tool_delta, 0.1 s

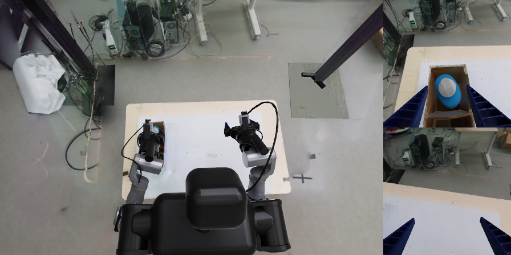R 235 1080 394, -18 56 81, 97 0 22, 103. L -190 1150 364, -4 64 77, 100 0 5, 63. Camera 1389, 1 95 31, 100 -1 0

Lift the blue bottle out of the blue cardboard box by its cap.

L497499508501499500499
